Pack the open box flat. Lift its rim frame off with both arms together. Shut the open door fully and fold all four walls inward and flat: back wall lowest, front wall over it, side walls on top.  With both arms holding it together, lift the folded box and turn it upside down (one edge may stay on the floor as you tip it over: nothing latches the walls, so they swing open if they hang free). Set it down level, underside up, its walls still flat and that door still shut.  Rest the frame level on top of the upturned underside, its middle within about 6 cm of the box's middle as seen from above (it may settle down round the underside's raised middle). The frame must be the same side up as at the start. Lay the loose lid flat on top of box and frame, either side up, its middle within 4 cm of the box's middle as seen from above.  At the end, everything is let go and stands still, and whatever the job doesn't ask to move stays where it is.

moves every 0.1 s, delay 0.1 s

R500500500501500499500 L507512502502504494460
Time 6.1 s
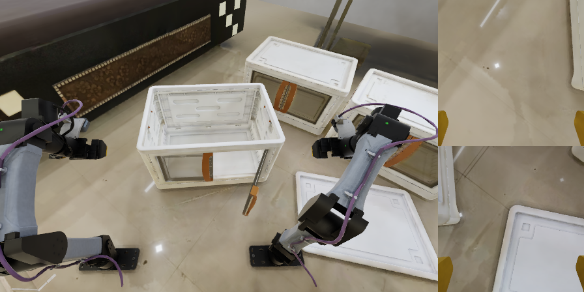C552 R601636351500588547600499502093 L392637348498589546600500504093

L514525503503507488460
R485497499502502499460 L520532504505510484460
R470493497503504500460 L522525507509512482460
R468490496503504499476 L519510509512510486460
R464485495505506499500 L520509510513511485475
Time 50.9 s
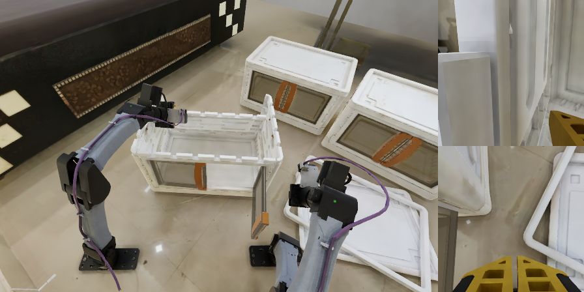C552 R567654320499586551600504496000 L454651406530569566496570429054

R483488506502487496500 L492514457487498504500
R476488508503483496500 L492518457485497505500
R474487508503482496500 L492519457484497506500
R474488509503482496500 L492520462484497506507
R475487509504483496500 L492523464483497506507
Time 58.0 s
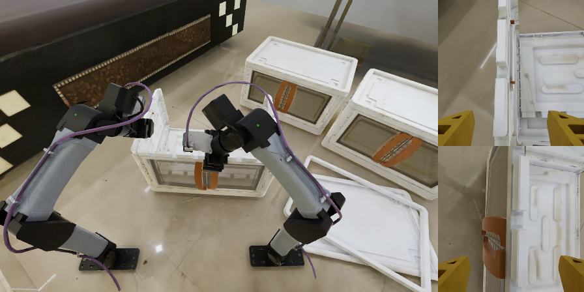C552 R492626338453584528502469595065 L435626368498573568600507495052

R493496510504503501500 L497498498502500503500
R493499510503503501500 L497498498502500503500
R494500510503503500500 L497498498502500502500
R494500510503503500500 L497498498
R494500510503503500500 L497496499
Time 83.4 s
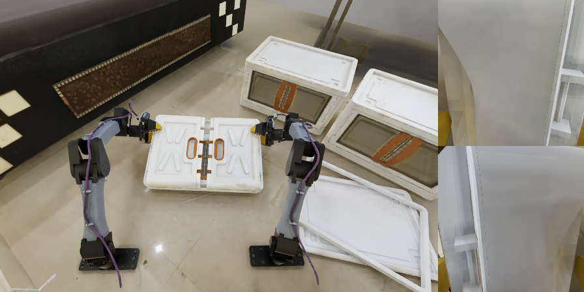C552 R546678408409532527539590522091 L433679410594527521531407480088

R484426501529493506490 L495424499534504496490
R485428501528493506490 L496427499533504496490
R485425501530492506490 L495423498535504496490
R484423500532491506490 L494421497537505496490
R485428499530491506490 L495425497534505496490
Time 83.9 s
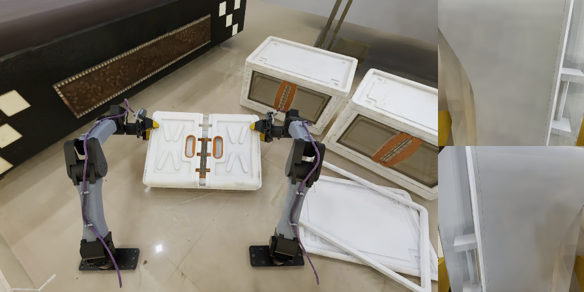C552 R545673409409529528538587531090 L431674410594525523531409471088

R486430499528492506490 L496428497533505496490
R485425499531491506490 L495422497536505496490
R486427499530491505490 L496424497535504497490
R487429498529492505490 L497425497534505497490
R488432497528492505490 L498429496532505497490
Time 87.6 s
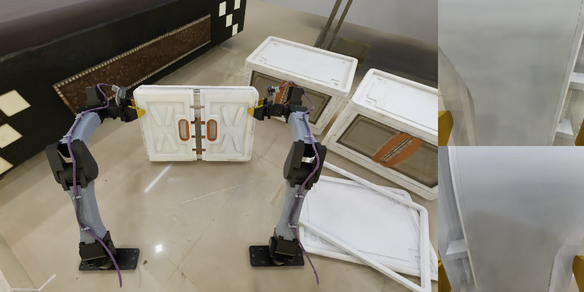C552 R537639415404508526527530591087 L423643412596505527527466410086

R496471485528497495490 L503459485532499507490
R496476483526498495490 L503462484531498507490
R497479484527499495490 L504464485531498507490
R498480484527499495490 L504465484531497507490
R498479486528499494490 L505466485532497508490
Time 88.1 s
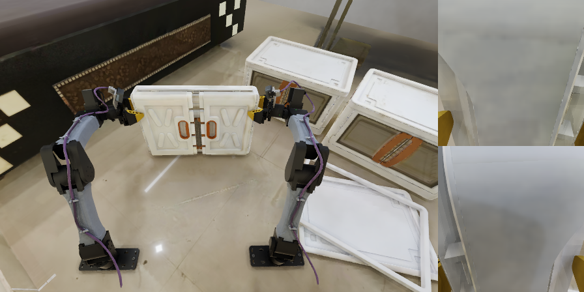C552 R537639411403505525526509596087 L422642408596503526526488404085

R499478482529500493490 L505466481533496508490
R499478477530501493490 L506465477533496509490
R500478471529502493490 L505464472533495509490
R500478472530502492490 L505465472534495509490
R499478473531502491490 L505465472534494510490
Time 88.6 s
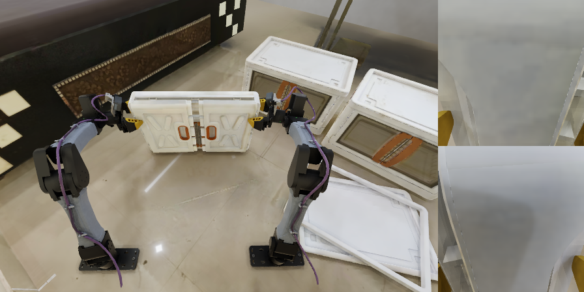C552 R537639402403503525524487596087 L422643399597502526526509404085

R499481474531503491490 L505466473535494510490
R500485474531504491490 L505468474535493511490
R500489475530504490490 L504469474535493511490
R500490477530504490490 L504470474535492511490
R500492477530505490490 L504471475535492511490
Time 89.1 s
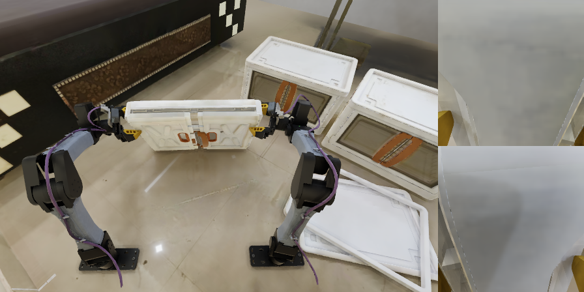C552 R537638392403503524522467592086 L423644390596501527525529408085

R501497476529506490490 L504474474534492511490
R501501477528507490490 L504476475533491511490
R501505479528507489490 L503482475533491512490
R501509481528508489490 L503488476533491512490
R502513482528508489490 L503494478532490512490
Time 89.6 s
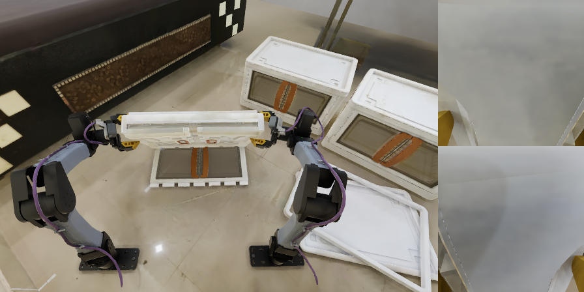C552 R537641378403502526521447582086 L423646377596500528524550417084

R502516482528509488490 L503498478532490513490
R502519485528509488490 L503501480532490513490
R503520486528510488490 L503503482532490513490
R503523488529510487490 L503506483533490514490
R503524488529510487490 L502507484533490514490
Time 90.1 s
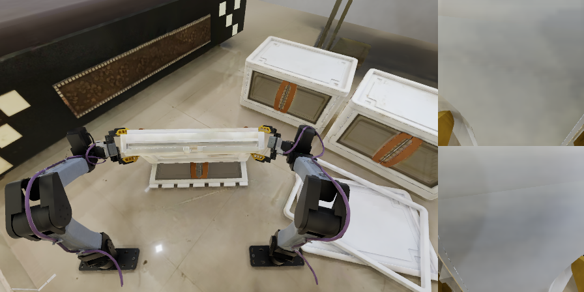C552 R537650369404502528520434572086 L423654367595501532524564427084

R503525490529510486490 L502508486533490514490
R504526491529510486490 L502509487534490515490
R504528494529510486490 L501513490533491515490
R504530496528509486490 L501516493533492515490
R503531498527509487490 L501518495532493514490
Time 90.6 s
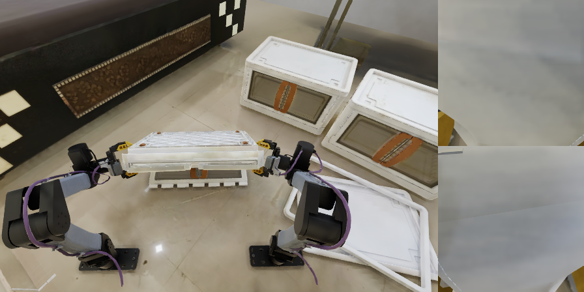C552 R538661362406503534518420557084 L423664360592502538522578441084

R503532499526508487490 L500521496531493514490
R504535501525507487490 L501524498530494513490
R504536503523506488490 L501526500528495513490
R504537505521505489490 L502528503526496512490
R504538507520505490490 L502529504523496511490
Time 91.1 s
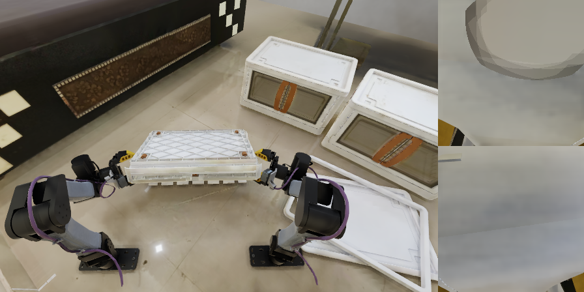C552 R539672360407503537513409540082 L422674358591503542516589458082

R503537507518505491490 L502530505521496510490
R503535506516505492490 L502529504518496509490
R502525504512505493490 L503520503514496508490
R502523503509505494490 L503518502512496507490
R502522503508505495490 L503518502510496506490
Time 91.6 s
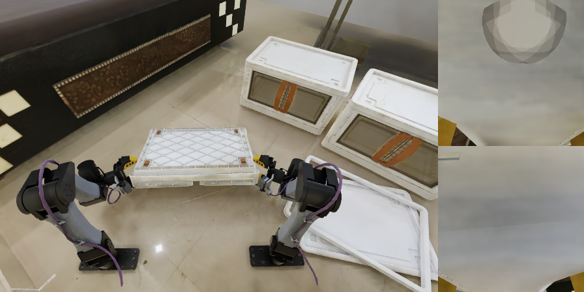C552 R539681362408503538508404527080 L422683359591503542511595472080

R502525503508505495490 L503519502510496506490
R502522503506505496490 L504515501509496505490
R502519502504505496490 L504513501507496505490
R501518502504505496490 L504513501506496505490
R501520502503505497490 L504513501506496504490
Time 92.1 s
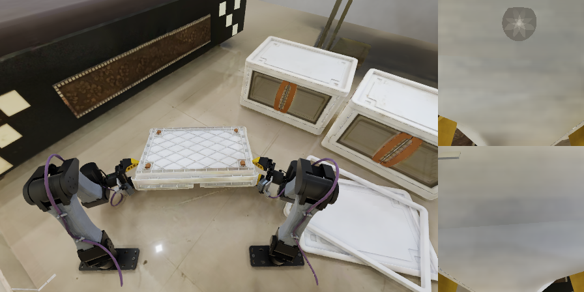C552 R540685363408503538505402520080 L421688360590502543507597479079

R502522502503505497490 L504515502506496504490
R502522503503505497490 L504515502506496504490
R501518503502505497490 L504512502504496504490
R501515502500504498490 L504509502502496503490
R501513502499504498490 L504507502501496503490
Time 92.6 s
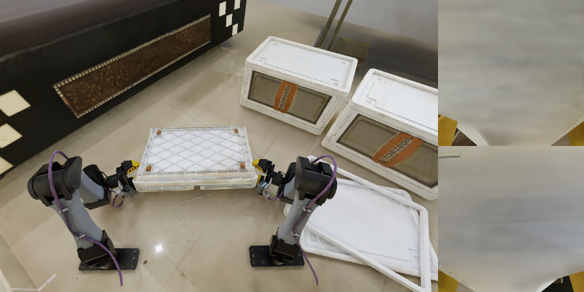C552 R540688363408503538504401516079 L421690360590502543506598483079

R501513502499504498490 L504507502501496503490
R501513502499505499490 L504506502501496503490
R501512502499505499490 L504505502501497502490
R500512502499504499490 L504505502501497502490
R500511501499505499490 L504505502500497502490
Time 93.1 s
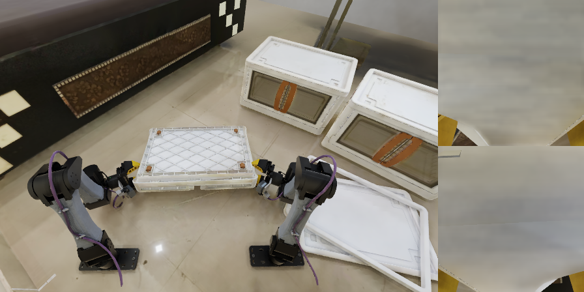C552 R540689363408503538503401515079 L421691360590502543505599484079

R500511502499505499490 L504505502500497502490
R500511502499505499490 L504505502500497502490
R500511501498505499490 L504505502500496502490
R500511501498505499490 L504505502500497502490
R500511501498505499490 L504504502500497502490
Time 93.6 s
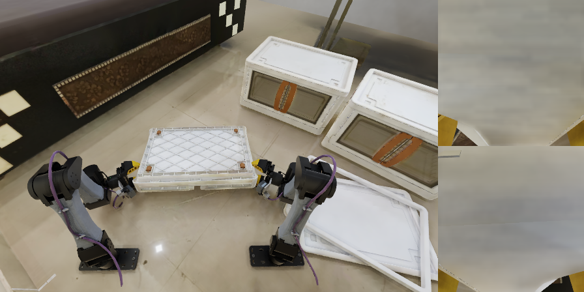C552 R540689363408503538503401515079 L421691360590502543505599484079

R500511501498505499490 L504504502500497502490
R500511501498505499490 L504504502500497502490
R500511501498505499490 L504504502500497502490
R500511501498505499490 L504504502500497502490
R500517501498505499490 L504505502500497502490
R500523501498504499490 L504505502500497502490
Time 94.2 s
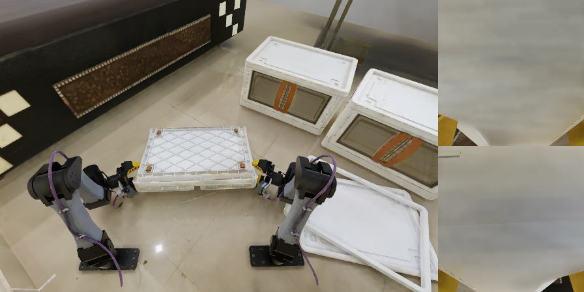C552 R540689363408503538503401515079 L421691360590503543505599484079

R501519501498505499514 L503503502500497502514
R502514501498505499505 L502500502500497501505
R504509500497505499508 L500498501499497501509
R505509499494504501500 L499496500
R509508499494504501507 L495495500498498500507
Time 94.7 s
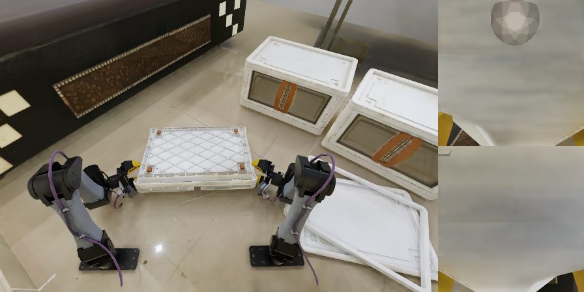C552 R540690364408503539501401510087 L421692361590503544503599486087

R513506499493504502505 L491494500498498500506
R518506498495508500500 L485494500500495502500
R524507499496512499500 L479496501502491503500
R528508499498515497500 L475496501504488504500
R533509499498518497500 L471497502504485505500
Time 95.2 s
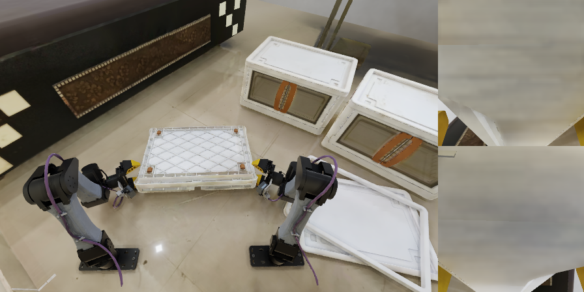C552 R543689364409503540498400503093 L418690361588504547500600491093

R532508498494521498500 L473494501501483505500
R530506498490522499500 L473490501498481505500
R500500500500500500500 L500500500500500500500
R500500500500500500500 L500500500500500500500
R499505504 L500505500
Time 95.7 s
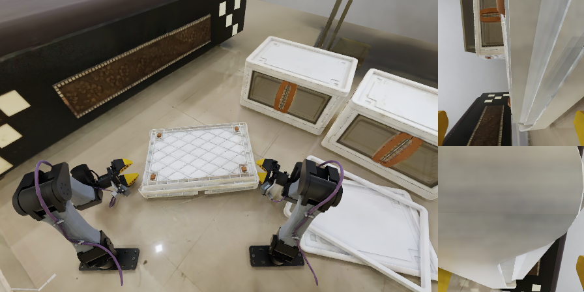C552 R545685365410503543494400494093 L414688361585505552495600498093

R502509500496501502500 L496499500
R504511498494502502500 L495499500498497500500
R504511498494502503500 L495499500498497499500
R504512499493502503500 L495499500497497499500
R504511499492503503500 L495499500497497499500
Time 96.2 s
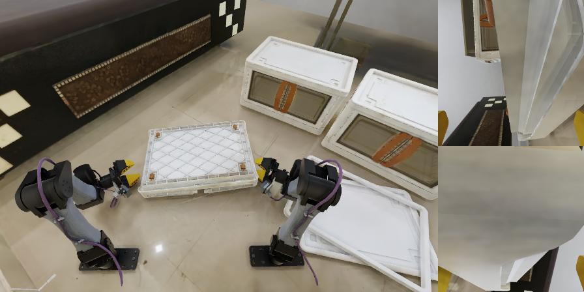C552 R544684365409503542492401490093 L414688361585505552494600501093

R504511499492503503500 L495499500496497498500
R505512499492503503500 L495499500496497498500
R503516499487502506500 L495499500496497498500
R501524499476502511500 L495500500495496498500
R499528499471502513500 L494500500495496498500
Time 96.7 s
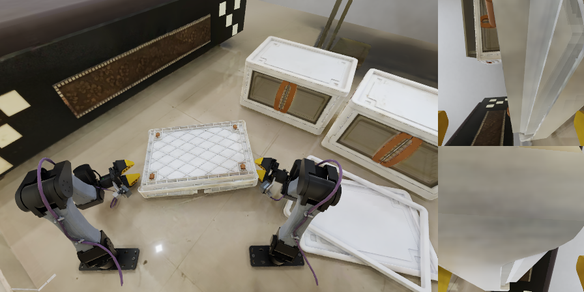C552 R544685365409503542493401492093 L414687361585504552494600502093

R499526498473502512500 L494500500495496498500
R500520498479502509500 L494500500495496498500
R503515499484503506500 L495500500495496498500
R504515499486503506500 L495500500495496498500
R504515499486503506500 L495500500495496498500
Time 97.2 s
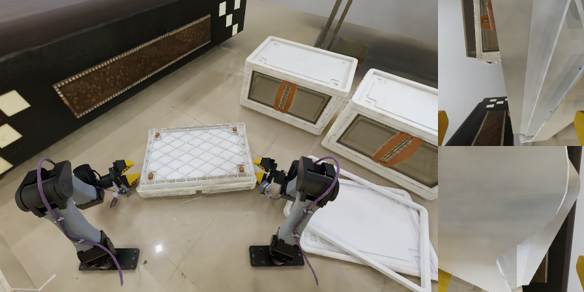C552 R543688365408503540498400503093 L414687361585504552494600502093

R504515499486503505500 L495500500495496498500
R504515499486504505500 L494500500495496498500
R504515498486504505500 L496500500495497498500
R504515498486504505500 L496500500496497498500
R504515498486504505500 L496500500496497498500
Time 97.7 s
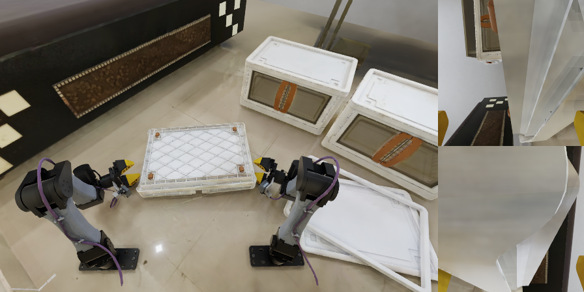C552 R543688365408503539498400503093 L414687361585504552494600501093

R504515498486504505500 L496501500496497499500
R504515498486504505500 L497502499495497498500
R504515498486504505500 L497502499495497498500
R504515498486504505500 L497502500495497498500
R504514498487504505500 L497502499495497498500
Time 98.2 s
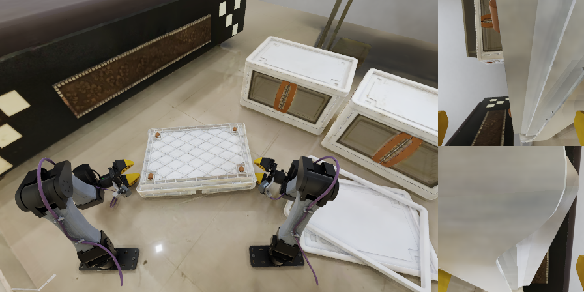C552 R543688365408503539500400506093 L414687361585504552494600502093

R504512499489503504500 L496502499495497498500
R502508499493503502500 L496502500495497499500
R502505499496502501500 L496502499495497499500
R502504499497502501500 L497501500496497499500
R502504499497502501500 L496500500497497499500
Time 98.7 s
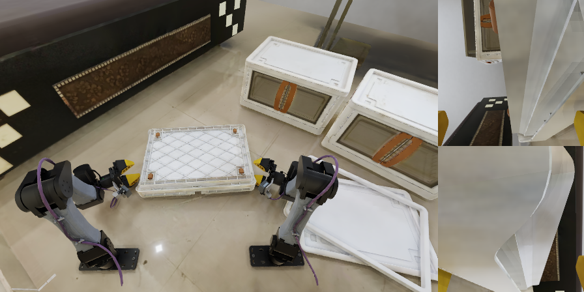C552 R543690365408503540502401513093 L415688361586505552495600500093

R502504499497502500500 L496500501497497499500
R502503499498502500500 L496500501497497499500
R502503499498502500500 L496500501497497499500
R502503499498502500500 L496500501497497499500
R502503499498502500500 L496500501497497499500
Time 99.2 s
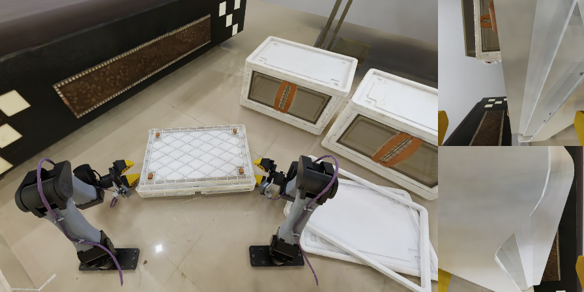C552 R543691365408503539502401513093 L414687361586505552495600500093

R502503499498502500500 L496500501497497499500
R502503499498502500500 L496500500497497499500
R502503499498502500500 L496500500497497499500
R502503499498502500500 L497500500497497499500
R502503499498502500500 L497500500498497499500
R502503500498502500500 L497500500498497500500
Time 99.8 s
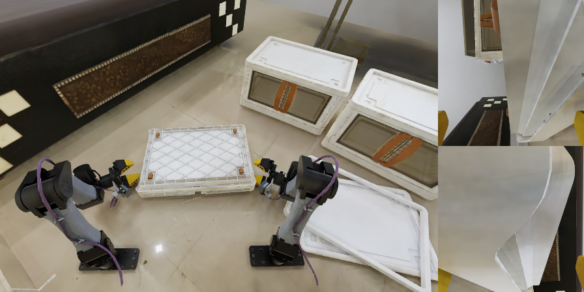C552 R543691364408503539502401513093 L414687361585504552495600499093

R502503500498502500500 L497501500498497500500
R502502500498502500500 L497503499497497500500
R502502500497502501500 L497502499497497500500
R506502500500505499500 L492501500497494500500
R510502500502508497500 L488500500496491500500
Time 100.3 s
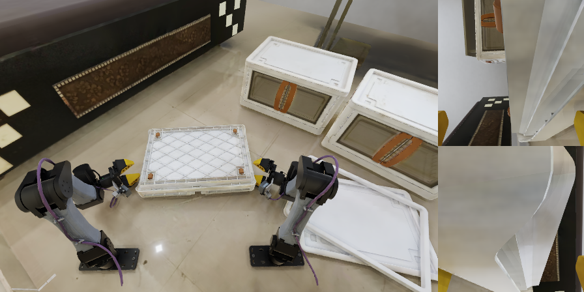C552 R543691364408503539502401512093 L414687361585504552495600499093

R513502500504510496500 L484500500495488501500
R517501502506512495500 L482499500494487501500
R520500504507513494500 L482499500492486500500
R522499505507514494500 L482501500490485499500
R526496506504515494500 L484496499485484497500
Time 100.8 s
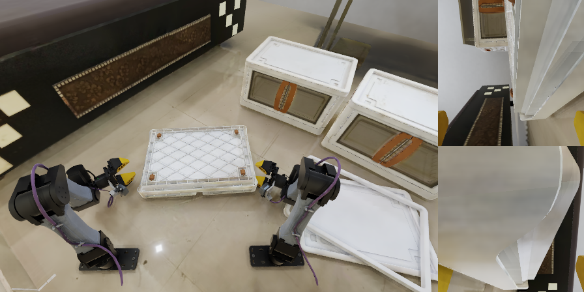C552 R546691363411504546499400508093 L409684361579507561494600497093

R529493507502516494500 L485490500481483495500
R527483507495518496500 L485485500477483493500
R522474506491518498500 L485488499473482491500
R517466505489517500500 L484490500471482489500
R515465505486516502500 L483489502471481489500
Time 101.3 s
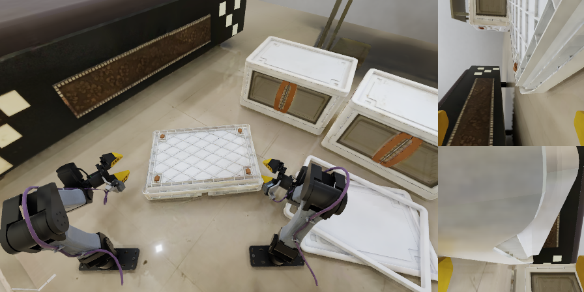C552 R554685364422511562499401517093 L405675361568514572500598481093

R515468504482517504500 L483488502471481489500
R515476505477518507500 L483487501471481489500
R517480506475519508500 L487491500472481488500
R518481506474520508500 L492496499472480488500
R527490499478521511460 L496500498473480487500
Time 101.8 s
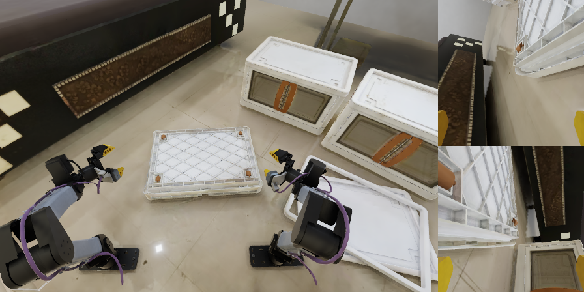C552 R558670364434521572509407536083 L401667362555528579518588456093

R537497491482523513460 L498498499474480487500
R544505486485524515477 L498494500476481488500
R543505483488523515500 L497492500477480488500
R540505482490522515500 L497491499477480488500
R539503481491521514500 L497492498477480488500
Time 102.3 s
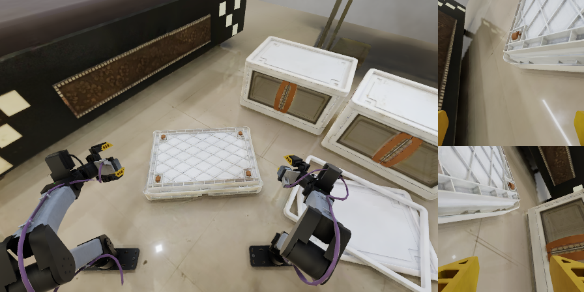C552 R575669358454525585536418544051 L403664362544541580540571442093

R538501481492520514500 L497492498477480489500
R537501481493519515500 L497492498478480489500
R537501481494519515500 L498492497478480490500
R537499481494518515500 L497491496478480490500
R537497481495518514500 L497490496479480490500
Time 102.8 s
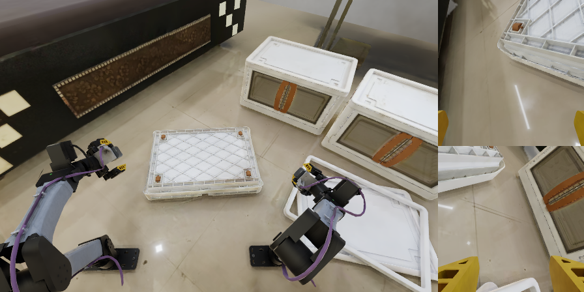C552 R590671351472528592560430539051 L404659362537553577558552437093

R537494482495518514500 L497492496478479490500
R539491483496518513500 L498496496477480489500
R541491483496518512500 L497498496476480489500
R544494482495518513500 L497499495476480490500
R545498481494519514500 L497497495477480490500
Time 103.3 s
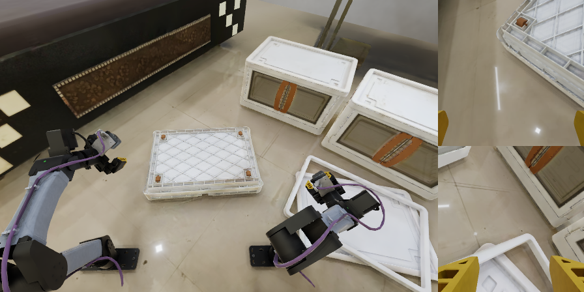C552 R606669342492531595581446525051 L405653363529566569577527442093

R533500488495514510500 L497500494483484493500
R532501486494514509500 L497500494483485494500
R536502484494515509500 L498500494482485493500
R535501485495513507500 L498497497485487495500
R538502482494514508500 L498497497485487495500
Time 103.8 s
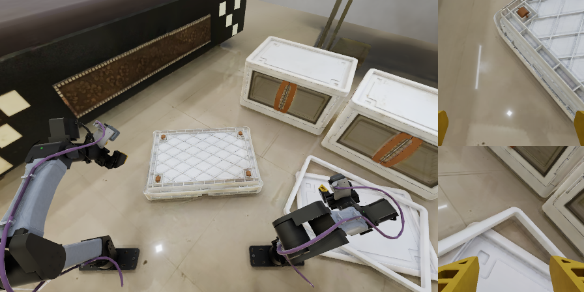C552 R617669337503536593590458513051 L405651363527573562586511451093

R539503480494515509500 L498498495484486494500
R538502481494514508500 L499498496485488495500
R539504479494514508500 L499502495487490497500
R539505477494514508500 L500507494489492498500
R540506476494514508500 L500509495490493499500
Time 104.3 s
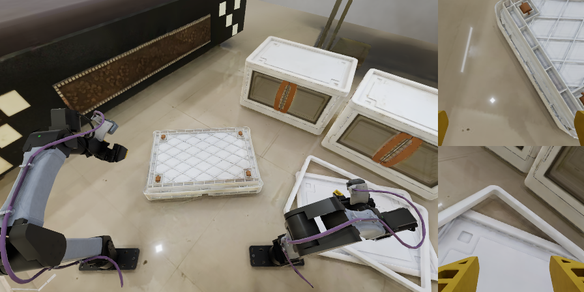C552 R629670330513542590595469501051 L406650362526579555592498460093

R540507474494514507500 L497504497495495501500
R540508473494513507500 L495500499499498502500
R542508470494513508500 L494496500502500503500
R533507478495510506500 L494496500502500503500
R531508477495509505500 L495496500502501503500
